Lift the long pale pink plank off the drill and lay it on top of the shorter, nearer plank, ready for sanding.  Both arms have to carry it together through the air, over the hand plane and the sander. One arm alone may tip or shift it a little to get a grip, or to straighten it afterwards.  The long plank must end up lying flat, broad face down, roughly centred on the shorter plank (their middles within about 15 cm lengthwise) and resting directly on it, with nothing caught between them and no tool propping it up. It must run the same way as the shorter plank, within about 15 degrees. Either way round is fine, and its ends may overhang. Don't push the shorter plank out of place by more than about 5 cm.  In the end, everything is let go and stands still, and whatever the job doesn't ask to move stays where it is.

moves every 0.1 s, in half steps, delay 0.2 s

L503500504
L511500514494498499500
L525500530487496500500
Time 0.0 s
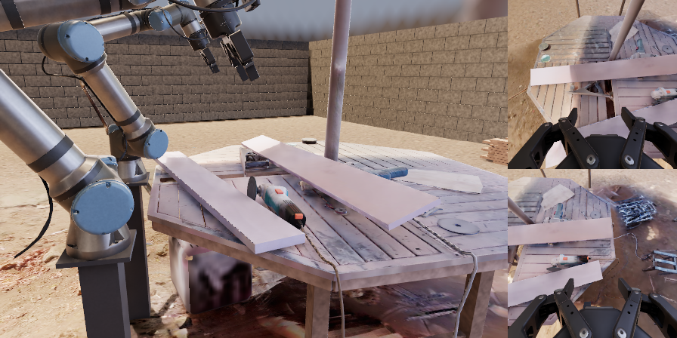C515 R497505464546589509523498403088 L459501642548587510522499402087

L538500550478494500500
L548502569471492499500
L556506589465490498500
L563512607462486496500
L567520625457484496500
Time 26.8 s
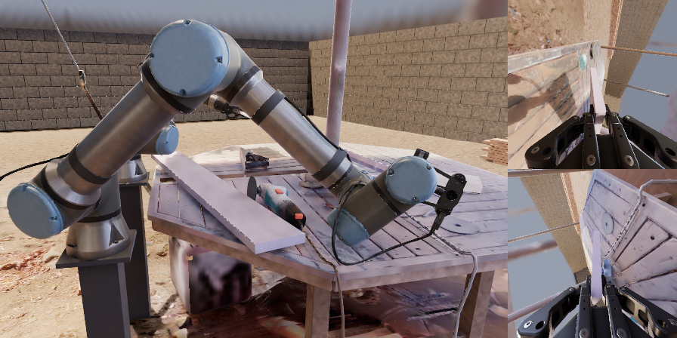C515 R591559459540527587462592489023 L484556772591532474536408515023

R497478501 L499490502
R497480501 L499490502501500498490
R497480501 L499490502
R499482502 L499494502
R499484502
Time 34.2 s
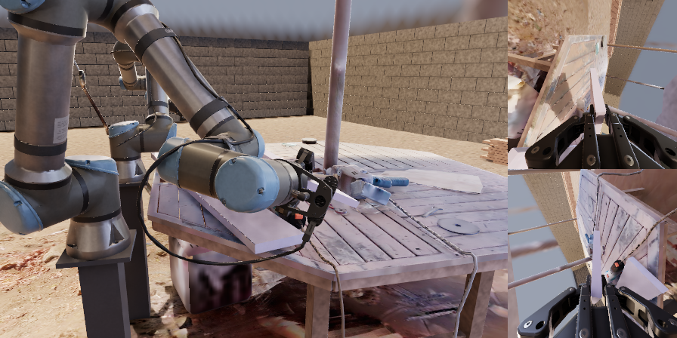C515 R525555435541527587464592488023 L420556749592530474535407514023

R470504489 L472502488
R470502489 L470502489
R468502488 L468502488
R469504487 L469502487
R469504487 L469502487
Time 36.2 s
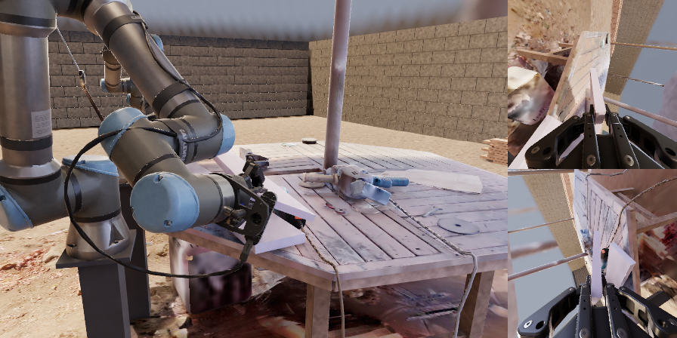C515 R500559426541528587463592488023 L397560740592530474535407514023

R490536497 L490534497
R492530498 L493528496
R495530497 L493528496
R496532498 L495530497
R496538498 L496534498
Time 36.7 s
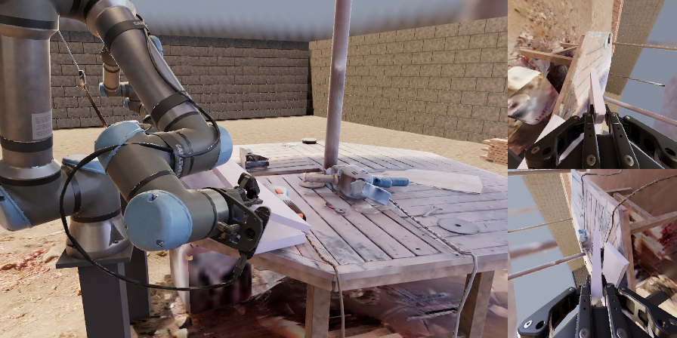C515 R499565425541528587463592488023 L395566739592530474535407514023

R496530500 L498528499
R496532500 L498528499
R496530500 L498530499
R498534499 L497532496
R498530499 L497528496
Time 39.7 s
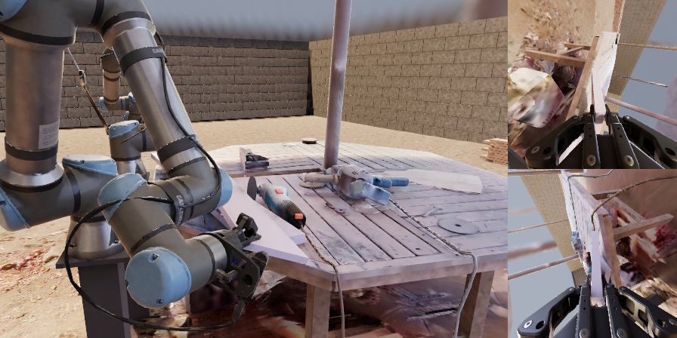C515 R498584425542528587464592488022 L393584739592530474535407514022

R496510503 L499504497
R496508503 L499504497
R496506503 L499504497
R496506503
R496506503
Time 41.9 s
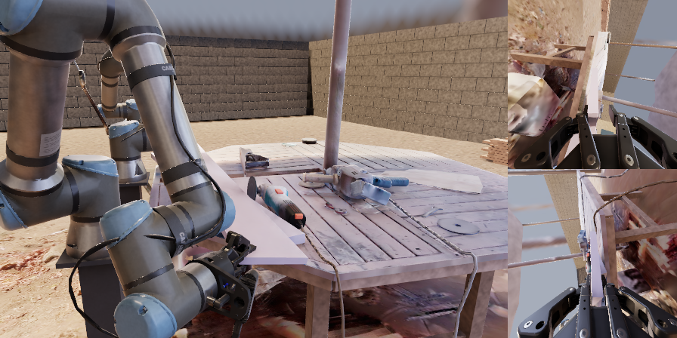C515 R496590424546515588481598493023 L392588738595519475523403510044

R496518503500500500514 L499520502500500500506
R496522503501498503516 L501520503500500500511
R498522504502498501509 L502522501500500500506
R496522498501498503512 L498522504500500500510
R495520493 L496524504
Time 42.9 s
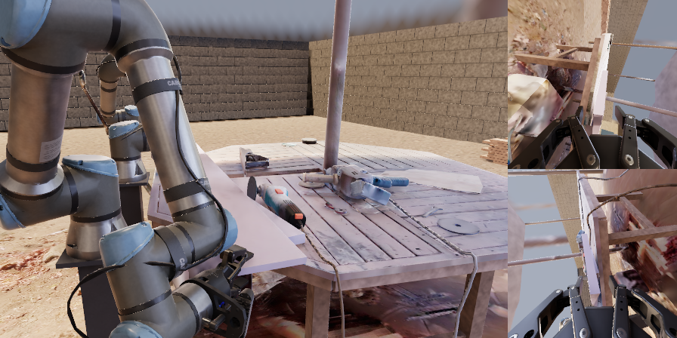C515 R494596421546514588483598494056 L389596740595519475522403510067

R484502474 L473502509
R483502471 L471500508
R482502473 L472500506
R487502482 L479500505
R485486477502500501506 L476486508
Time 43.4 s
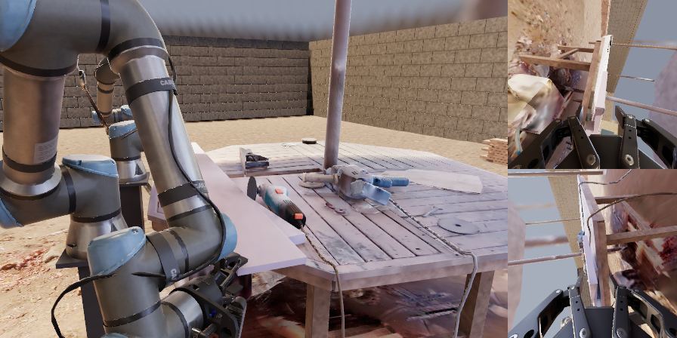C515 R491596414546514588483598494056 L382596741595519475522403510067

R481472466502500501506 L469470509
R479440461502500501510 L463442511
R484420470 L469422509
R490410484500498500508 L479412507
R493416487 L484414505
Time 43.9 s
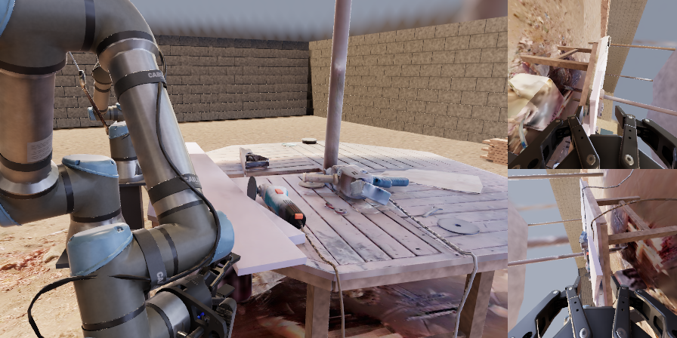C515 R488589407546513588482598494064 L376589743595519475522403511067

R496450496 L492446503
R496480498 L497476501
R496502503
R496502503
R496502503
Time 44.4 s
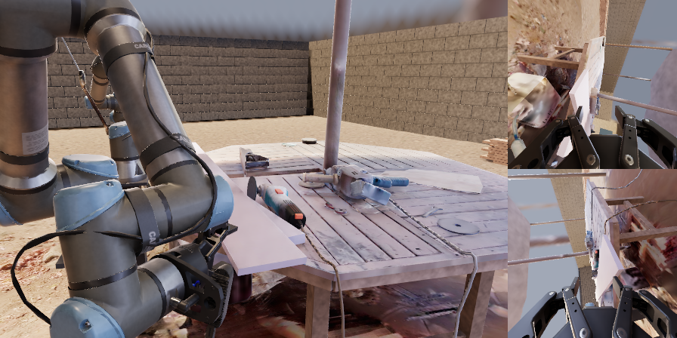C515 R487576405546513588483598494070 L373576744595519475522403511067

R496502503
R496502503
R496502503
hold
hold
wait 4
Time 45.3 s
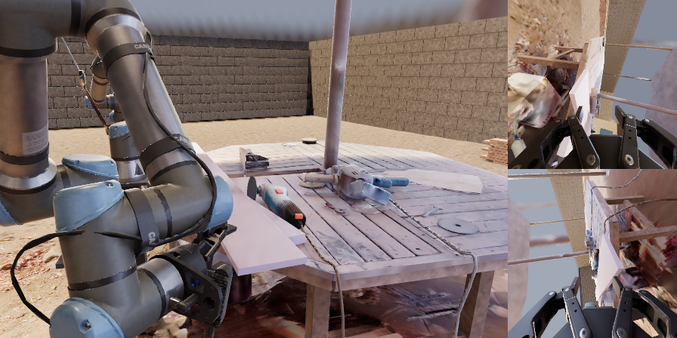C515 R487576405545513588483598494070 L373576744595519475522403510067

hold
hold
hold
hold
hold
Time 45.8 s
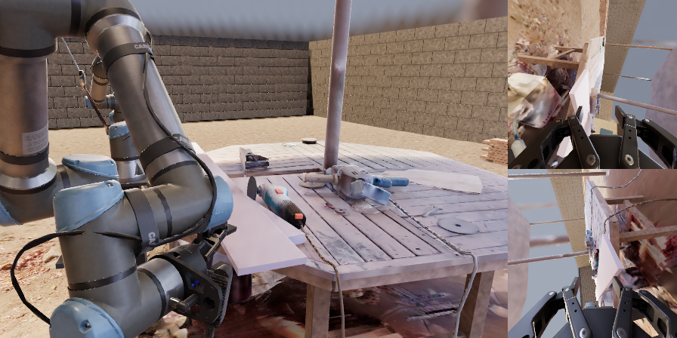C515 R487576405545513588483598494070 L373576744595519475522403510067

hold
hold
hold
hold
hold
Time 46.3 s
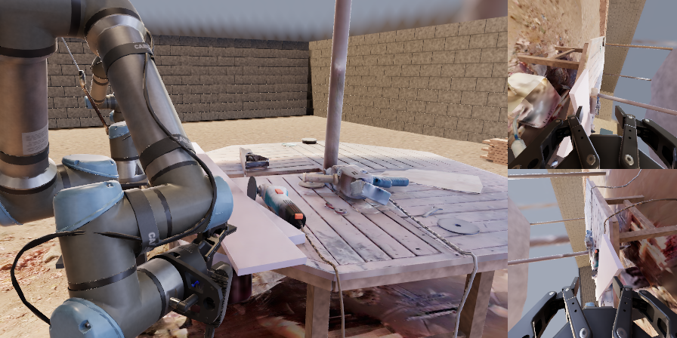C515 R487576405545513588483598494070 L373576744595519475522403510067

done
